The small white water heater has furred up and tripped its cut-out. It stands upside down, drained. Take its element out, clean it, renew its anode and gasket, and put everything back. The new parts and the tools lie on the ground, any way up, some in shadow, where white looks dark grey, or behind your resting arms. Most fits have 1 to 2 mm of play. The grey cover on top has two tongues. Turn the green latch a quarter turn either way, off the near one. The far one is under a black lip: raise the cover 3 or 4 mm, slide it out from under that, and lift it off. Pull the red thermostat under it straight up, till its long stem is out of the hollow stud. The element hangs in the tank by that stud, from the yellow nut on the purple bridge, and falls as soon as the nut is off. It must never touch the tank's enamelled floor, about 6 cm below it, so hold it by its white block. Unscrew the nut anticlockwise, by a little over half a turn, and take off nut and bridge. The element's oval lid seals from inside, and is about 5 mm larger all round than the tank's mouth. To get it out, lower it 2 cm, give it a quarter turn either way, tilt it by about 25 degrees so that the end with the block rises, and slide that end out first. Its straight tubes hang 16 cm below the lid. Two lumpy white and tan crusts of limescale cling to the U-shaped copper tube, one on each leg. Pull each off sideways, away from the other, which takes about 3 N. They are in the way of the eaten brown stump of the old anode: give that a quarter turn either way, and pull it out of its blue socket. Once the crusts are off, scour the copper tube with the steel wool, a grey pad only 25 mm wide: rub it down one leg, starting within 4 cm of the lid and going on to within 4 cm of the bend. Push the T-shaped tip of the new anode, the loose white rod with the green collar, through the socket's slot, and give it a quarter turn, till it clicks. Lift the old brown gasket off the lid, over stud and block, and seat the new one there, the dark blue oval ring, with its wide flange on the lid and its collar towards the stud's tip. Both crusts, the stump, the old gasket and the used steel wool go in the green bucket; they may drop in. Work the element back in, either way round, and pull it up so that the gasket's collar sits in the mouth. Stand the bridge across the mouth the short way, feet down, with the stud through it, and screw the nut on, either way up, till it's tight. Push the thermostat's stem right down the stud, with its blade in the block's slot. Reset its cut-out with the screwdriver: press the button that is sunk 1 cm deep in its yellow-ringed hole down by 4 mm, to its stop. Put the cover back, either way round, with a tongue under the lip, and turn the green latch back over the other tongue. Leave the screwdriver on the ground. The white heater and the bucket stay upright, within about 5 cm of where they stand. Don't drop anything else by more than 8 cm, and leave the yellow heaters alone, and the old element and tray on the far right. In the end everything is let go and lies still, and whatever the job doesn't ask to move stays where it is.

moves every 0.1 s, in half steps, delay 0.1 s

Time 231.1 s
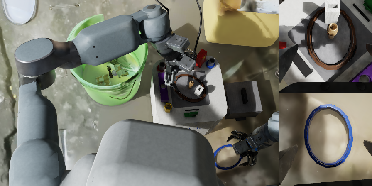C571 R595852305466592483456500590101e635702278 L546790359543586472444501417101e436709337

R495526497 L510526490
R500516500 L505516493
R500512502 L505514493e509498502
R498512502 L505514493e509498502
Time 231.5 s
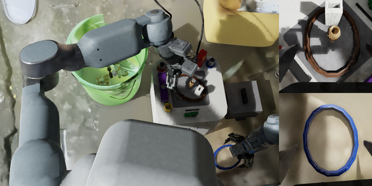C571 R594856304466593483456501590101e633706280 L547794358543586472444500417101e438711337

R496514501 L505514493
R496514501 L507512495
R496514503 L509514492
R498510502 L505514493
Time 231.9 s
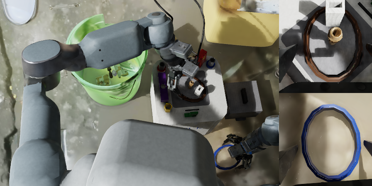C571 R593859303466592483456501590101e632707280 L548796357542586472444501417101e439711337

R501504504500500500460e500510492 L501510496498500502460
R503500504500500500460e502506491 L500506498498500502460
R503498506500500500460 L501502496500500500460
R508502500500500500460 L500502498500500500460
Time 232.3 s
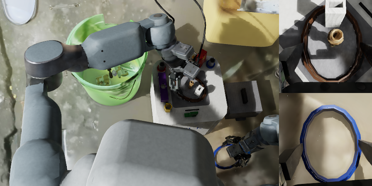C571 R592860303466592482455501589085e632709280 L549797357542586472444500417086e440711337

R506500501500500500460 L500502498500500500460
R506500501500500498460 L498502498500500500460
R506500501
R504500501
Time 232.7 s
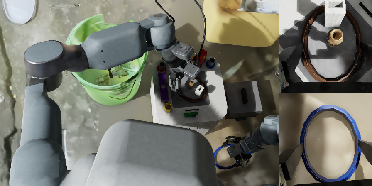C571 R592860303466592482455501589085e632708279 L549797357542586472444500417086e439711337

R504500501
R504500501
R504500501
R504500501
R504500501
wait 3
R502472502 L500488498
R503442504 L500476498
R497448505 L502476500
R492448514 L505468505
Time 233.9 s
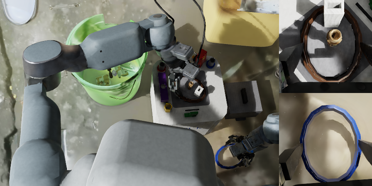C571 R594854304468593482455502589085e634704278 L548796356541587472444499417086e439711337

R497436517 L505464503
R504424530501502504490 L505460505
R501410536e524462465 L505440505
R502398540e525460459 L505424505
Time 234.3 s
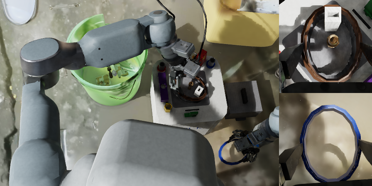C571 R596839307467592480455503589085e639695273 L548789356541587471444498417086e437707338

R498390545 L493414516
R498388545501500504490 L479418520501500496490
R499402539 L459438532
R498418535 L449454534501500496490
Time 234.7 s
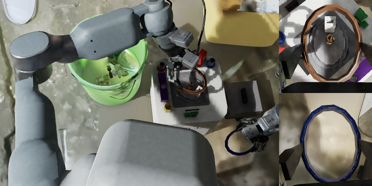C571 R598819314466592480456503590085e642688267 L543775359542586471444499417086e432702338

R499426527e511486470 L444462535
R497452519e508496476 L466472525e471468499
R494452522 L466480523e471468497
R495442515 L446492526
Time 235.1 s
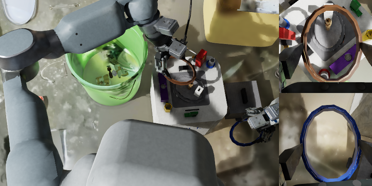C571 R598808317466592480455503589085e644685263 L535771363543585471444500417086e425698337

R497428527504500501490 L429494536502498500490
R496452523 L458492524
R494452520 L459492522
R494440520 L448492526504500497490e470472491
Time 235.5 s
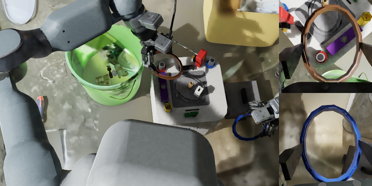C571 R599797321466592480456503590085e644682261 L524771368543585471444501417086e418695335

R494426532 L431494535e461468487
R494452522 L454494525
R494452522504500501490e502494489 L457494520
R494442520 L448492524502500500490
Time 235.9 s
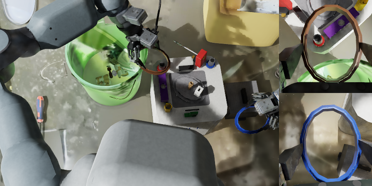C571 R599787325467592481456503590085e645680260 L513771372544585473444502417086e413691333

R491428530 L429494534
R494452522 L455494523
R494456520 L455494523504498499490e480476492
R493448518 L446492525e478472490
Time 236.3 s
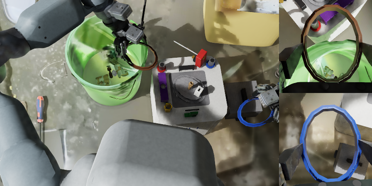C571 R598777328466592481456502590085e645678260 L502771376545586474445503416086e408690330

R491434528 L427492532
R494456522 L455492521
R495470517e497476507 L461488520
R496474511e498474509 L461486518498502500490
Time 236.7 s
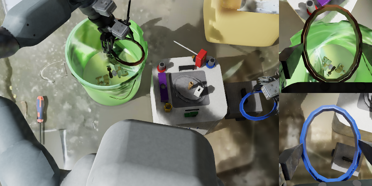C571 R597768332466592482456502590085e645676261 L491771380544586474445503416086e404686329

R498472513 L454486525e500472502
R498478509 L464488523500500502490e503470504
R495484505 L469490518
R495490505 L478490512498500500490
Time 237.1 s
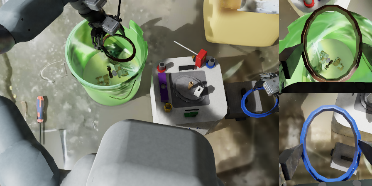C571 R598764333466592482456502590085e644673262 L483769383543586473445502417086e404683329

R496496503e497478505 L481490510
R496498503e497474507 L486490513e505476505
L489490508500502500490e507470507
R496498503 L484492511
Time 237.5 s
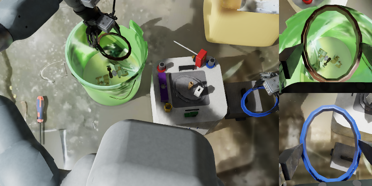C571 R598763333466592482456502590085e644670263 L479769384543586472445500417086e404682329

R494498503 L488492510
R494498503 L491490508500500500490
Re496482503 L497490507500500500517e507482505
Re496482503 L501492506500500500517e507482505
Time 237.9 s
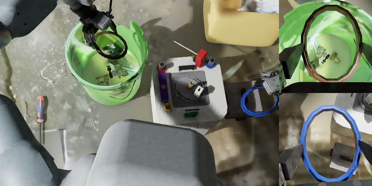C571 R597763334465592482456501590085e644669263 L477768384542586471444499417086e405680329

L501494506502500502514
L503494506502500500505
L503492504
L503494504
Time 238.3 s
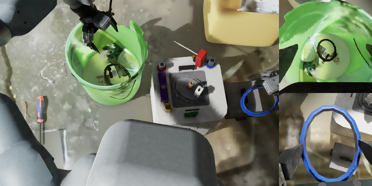C571 R597763334466592482456501590085e643668263 L477768385542586471444499417101e405678330

L503494504
L503494504
L503494504
L503494504
L503494504
L502496502
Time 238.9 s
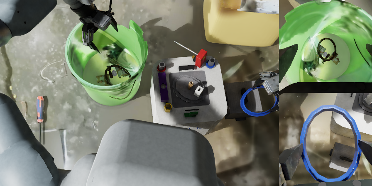C571 R597763334466592482456501590085e643668263 L477768385542586472444499417101e405678329

hold
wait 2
R476508513500512500490 L518498476509508504500
R452514525500526502490 L533496451516514509500
R458514516498518502490 L532494451511514506500
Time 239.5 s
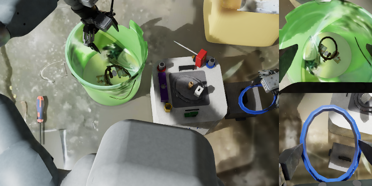C571 R592764337464592486465500594085e643668264 L480768382538589476442503419101e403676328

R464516513496518501490 L529492448510516508460
R455518523498526500490 L524492443510518512460e497464494
R453518519498524500490 L532486435508520511460e504460499
R450516518498522500490 L529486436511520514469
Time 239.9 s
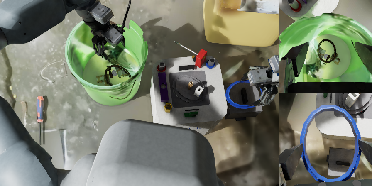C571 R584767341461592491480501598085e642668268 L486766371530593478433504426060e402670327

R447516522498526500490 L529486436513522516481
R450514518498524500490 L531484437510522512491
R454514515498522500490 L527486438510520510500
R452514517498526500490 L524486434512520512500
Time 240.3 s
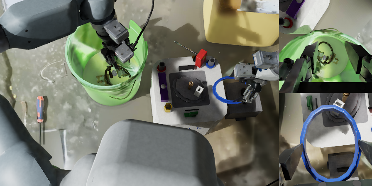C571 R575770346460592498499502600085e641669271 L490763360518597483423503436042e404664327

R454514517498524500490 L526486434512520512500
R452514515500524500490 L526484434512522512500e528458509
R448514516500528500490 L524484434513522514500e535452512
R453512509498522500490 L520484443512520512500
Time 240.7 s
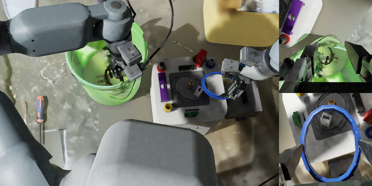C571 R566772351460592506519502598085e640671275 L496760347507599490415501447042e407659329

R449514512500526498490 L517488448510518508500
R443514519500534498490 L513490451510516508500
R431514513500534498490 L508494468507510505500
R432514517500536498490 L504498487e514474499
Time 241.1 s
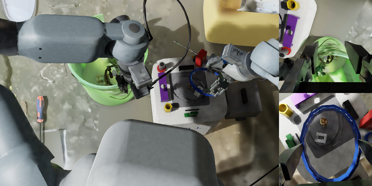C571 R555775356464592516542501591085e638672280 L498758338501600495410499456042e412653330

R447528510500526498490 Le512474498
R472544505499518494490
R489556498498510498490e480504532
R497554494
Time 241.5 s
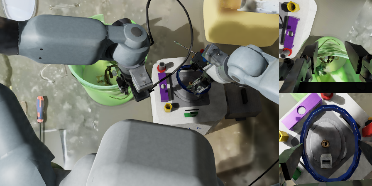C571 R546781358467592521555501584085e633671288 L498758339502600496410500456042e414650330

R508548499
R504536499 Le508486499
R502530498e482482524 Le510484498
R504526499e479470526
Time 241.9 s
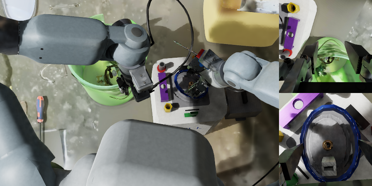C571 R546789357466592520555502583085e631672292 L498758339502600496410500456042e414649330

R508520500
R508518500
R502516500e483484517
R502518500e480480522
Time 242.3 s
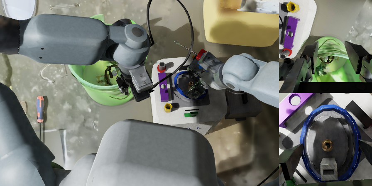C571 R547792357467592520555502583085e628669295 L498758339502600496410500456042e415648329

R506516501 Le508488499
R507510503 Le508488499
R502504502
hold
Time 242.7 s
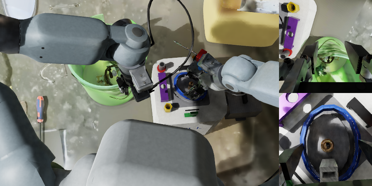C571 R547794358467592520555501583085e626667297 L498758339502600496410500456042e415646329

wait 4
R499502496
R497504494502502498490
R497506494
R492506489500502500490e485480515
R495504495e481474518
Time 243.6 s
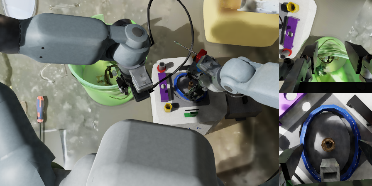C571 R547795357468592522557500582085e625667298 L498758339502600496410500456042e415646329

R502502498
R504504499
hold
R500504502e488488510
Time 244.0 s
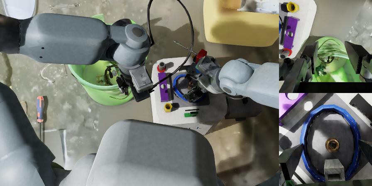C571 R547796357469592522557500582085e623664300 L498758339502600496410500456042e415646329

R500506502e484486513
R504504501
R504504501
R502504502
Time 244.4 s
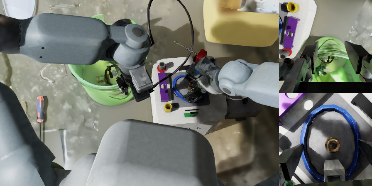C571 R547797356469592521557500582085e621663302 L498758339502600496410500456042e415646329

R502506502
R502504502e491494508
Re491492508
hold
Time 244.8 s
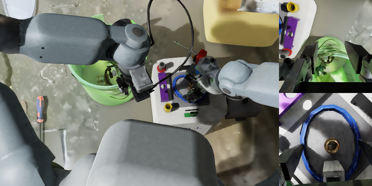C571 R546797357468592522557500582085e621663302 L498758339502600496410500456042e415646329

hold
hold
R502502500502502498490
hold
R502502498502502500517
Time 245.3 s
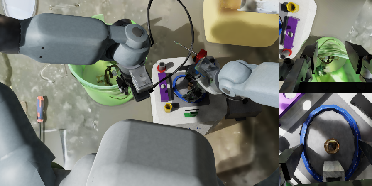C571 R547797357469592522557499582085e620662303 L498758339502600496410500456042e415646329

R502502500500502500517
R502502498500502500515
R500500498500500500506
hold
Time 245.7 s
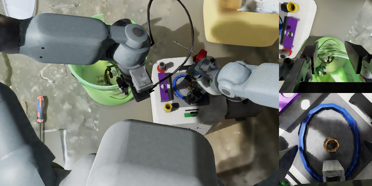C571 R547798357470592523558498582101e621662302 L498758339502600496410500456042e415646329

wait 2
R498472498
R498446498
R504426499
R511422492
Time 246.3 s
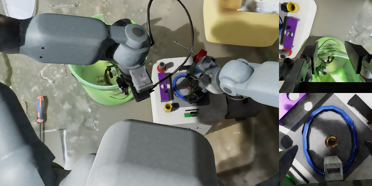C571 R548790356470593523558499582101e622658299 L498758339502600496410500456042e415646329

R514434489
R512448490
R507474493e498468488
R502490498e490478500
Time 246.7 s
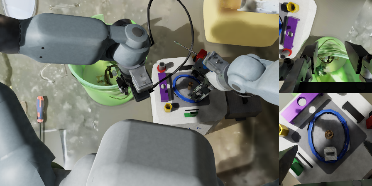C571 R550781354470592523558499582101e625652293 L498758339502600496410500456042e415646329

hold
hold
R496498501
R496498501
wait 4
R512504498507500513500
R525512493513500526500
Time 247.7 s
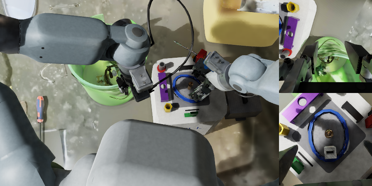C571 R549779355466590525556499583101e627651290 L498758339502600496410500456042e415646329

R543518480513502528460
R540516472515502528460
R534508473515502526460
R529508472512502520469
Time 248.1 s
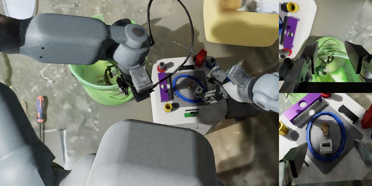C571 R557781351448578535557500582061e637658277 L498758339502600496410500456042e415646329

R525504479511502516481e531536437
R518504486506502511490e520528455
R517504491503502507500
R513498495508502509500
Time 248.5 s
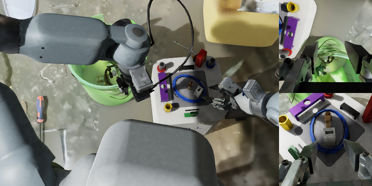C571 R559781348442571539556501583043e642664266 L498758339502600496410500456042e415646329

R517500491508502509500
R515504485503502507500
R516502489505502507500
R513502493505502505500
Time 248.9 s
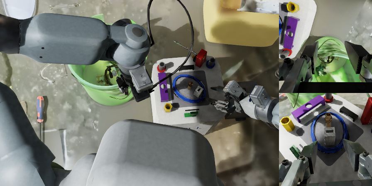C571 R561780346437565543557500582043e644666262 L498758339502600496410500456042e415646329

R511506494
R506504499
R504504499
R504504499
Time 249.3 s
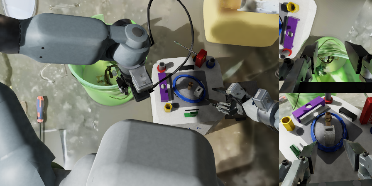C571 R562780345437564544558500582043e644667262 L498758339502600496410500456042e415646329

R504502499
R504502499
R504502499
R504502499
R504502499
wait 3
R486518511
R473530521498500500500
R471528518
R479524516
R480522514
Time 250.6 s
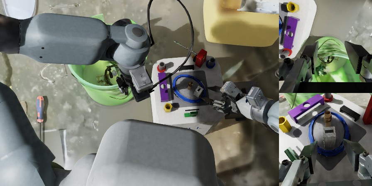C571 R559785348437564544558501582043e642668269 L498758339502600496410500456042e415646329

R480518512
R487510508
R489508508
R490508510
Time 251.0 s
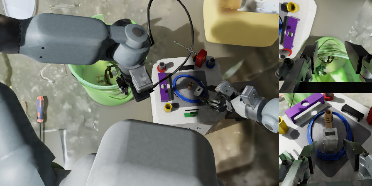C571 R556788350437565544558501582043e640670274 L498758339502600496410500456042e415646329

R485508509e496514511
R487508508e498514509
R487508508
R491508508
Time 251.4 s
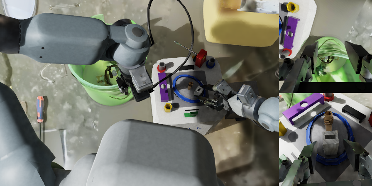C571 R554790352437565544558501582043e639671276 L498758339502600496410500456042e415646329

R493504505500500502460
R496500503500500502460
R496500503500500500469
R496498503500500500479
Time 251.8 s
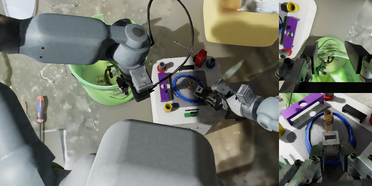C571 R553791352437564544558501582022e639672277 L498758339502600496410500456042e415646329

R496498503500500500479
R496498501500500500479
R496498501
R496498501
R496498501
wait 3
R500486500500508500490
R502472498500514500490
R498474490500524500490
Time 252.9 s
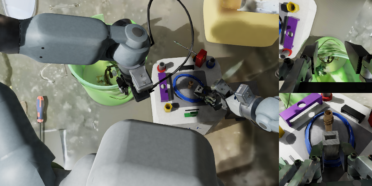C571 R553790352439565546561501579022e639672276 L498758339502600496410500456042e415646329

R495484487500532500490
R488492478498534502490
R488494478499536504490e510528476
R488494478500536502490e507534484
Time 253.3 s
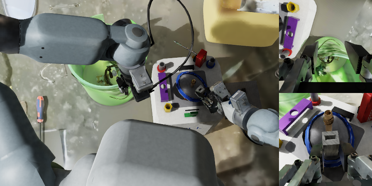C571 R554787351454565561580500561022e641674271 L498758339502600496410500456042e415646329

R488494478500534502490
R482496479499534504490
R481496483498534502490
R478496482498530502490
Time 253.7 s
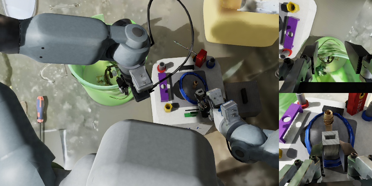C571 R554786348470565570592499540022e641679272 L498758339502600496410500456042e415646329

R477494484498528502490e482542536
R481498487498520502490
R480496490498520502490
R488496490498528500490
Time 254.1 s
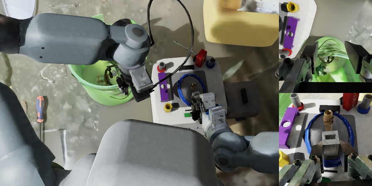C571 R552786346486566574598499519022e637687280 L498758339502600496410500456042e415646329

R482496491498520502490
R485498495501508504490
hold
hold
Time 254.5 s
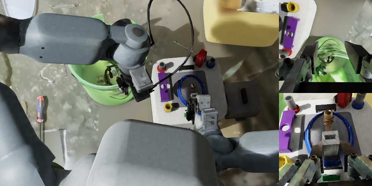C571 R550785345492566575599500510022e634691285 L498758339502600496410500456042e415646329

hold
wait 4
R500504500487500498490
R500506498475500497490
R497496507475498497490
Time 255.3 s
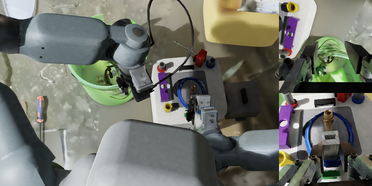C571 R550787343494574567600500509022e634689286 L498758339502600496410500456042e415646329

R494492511477498496490
R496498513475500497490
R498498521473500497490
R499494529473500497490e489484518
